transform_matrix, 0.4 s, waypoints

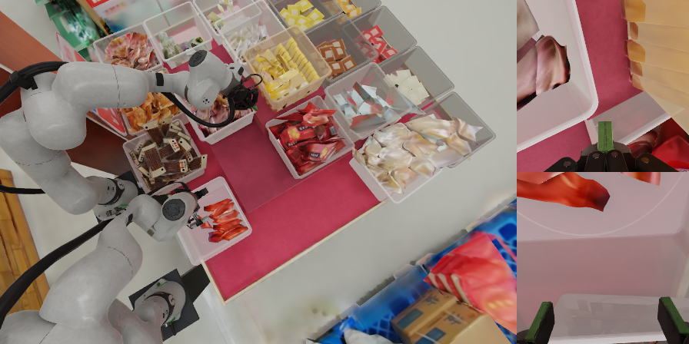R 309 69 46, 0 24 -97, -100 1 0, 91. L 750 256 179, 42 -28 -87, 88 -10 46, 0. Camera 531 -180 1072, 9 19 -98, 86 -50 -2
right matrix: -0.006 -1.000 0.003 0.309 -0.970 0.007 0.245 0.069 -0.245 -0.001 -0.970 0.046; gripper: 0.091
left matrix: 0.215 0.884 0.415 0.750 0.955 -0.101 -0.278 0.256 -0.204 0.456 -0.866 0.179; gripper: 0.000

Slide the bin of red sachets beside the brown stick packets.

right matrix: 0.013 -1.000 -0.002 0.314 -0.967 -0.013 0.254 0.112 -0.254 -0.001 -0.967 0.038
